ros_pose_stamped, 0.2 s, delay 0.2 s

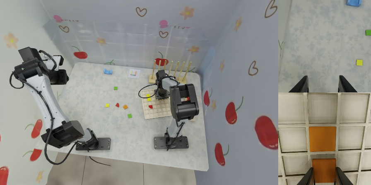R 301 -203 22, 12 -7 -99, 14 -99 9, 24. L 260 331 325, 51 1 -86, 1 -100 -1, 34. Camera -168 -46 914, 50 0 -87, -1 -100 -1
right_pose: {position: {x: 0.3014, y: -0.2034, z: 0.0222}, orientation: {x: 0.995, y: 0.070, z: 0.058, w: 0.040}}
right_gripper: {position: 0.0240}
left_pose: {position: {x: 0.2599, y: 0.3312, z: 0.3252}, orientation: {x: -0.964, y: -0.004, z: -0.265, w: 0.005}}
left_gripper: {position: 0.0343}

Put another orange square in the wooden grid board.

right_pose: {position: {x: 0.3094, y: -0.1993, z: 0.0232}, orientation: {x: 0.994, y: 0.066, z: 0.074, w: 0.037}}
right_gripper: {position: 0.0183}
left_pose: {position: {x: 0.2599, y: 0.3312, z: 0.3252}, orientation: {x: -0.964, y: -0.004, z: -0.264, w: 0.005}}
left_gripper: {position: 0.0329}
